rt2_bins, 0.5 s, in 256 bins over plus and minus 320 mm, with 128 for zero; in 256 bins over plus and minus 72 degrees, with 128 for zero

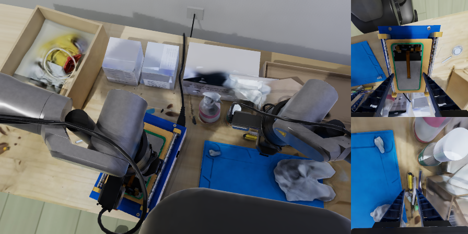R 376 -181 49, 9 3 -100, 99 -7 9, 29. L 237 134 142, 0 1 -100, 20 98 0, 77. Camera 131 23 848, 31 5 -95, 17 -99 0

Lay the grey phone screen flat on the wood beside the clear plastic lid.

0 128 128 128 128 128 128 184 128 128 124 128 128 128 61
